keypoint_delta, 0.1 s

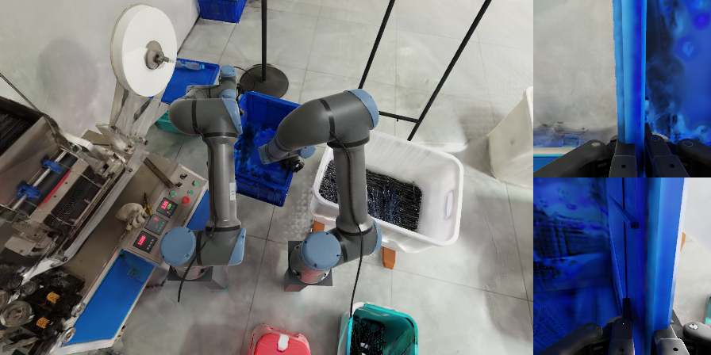R 137 1214 648, 2 96 -29, 94 -13 -33, 12. L -159 1213 981, 2 99 -11, 94 -5 -33, 6. Camera 1778, 2 89 46, 100 -2 0

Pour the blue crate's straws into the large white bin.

R498517501509498497488501504 L499520499496499499506499496
